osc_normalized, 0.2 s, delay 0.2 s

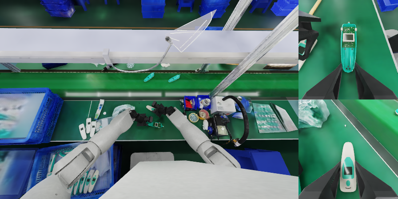R 523 -4 18, 38 60 -71, 85 -53 1, 38. L 400 53 19, -11 -56 -82, -98 19 1, 32. Base. Camera 159 59 963, 44 -2 -90, -2 -100 2

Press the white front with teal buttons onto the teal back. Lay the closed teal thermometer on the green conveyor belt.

[-0.007, 0.007, 0.013, -0.005, 0.006, -0.004, 0.35, 0.000, 0.000, 0.000, 0.000, 0.000, 0.000, 0.35, 0.000, 0.000, 0.000]
